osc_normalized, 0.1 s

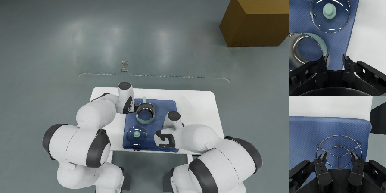R 279 -140 89, -1 -1 -100, -100 0 1, 56. L 425 137 167, 0 -1 -100, -19 98 -1, 34. Camera -80 12 1181, 53 2 -84, 3 -100 0

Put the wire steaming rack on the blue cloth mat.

[-0.002, 0.000, -0.028, 0.000, 0.000, 0.000, 0.63, 0.039, -0.069, 0.001, 0.003, 0.000, -0.037, 0.20]
